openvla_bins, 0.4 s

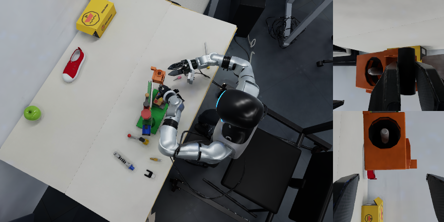R 18 -195 1098, -96 28 -4, -4 -29 -96, 58. L -25 -114 1086, -41 -52 75, -84 53 -9, 14. Camera 1159, 0 -24 -97

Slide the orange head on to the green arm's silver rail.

126 130 131 133 128 130 188 128 128 128 128 128 128 0
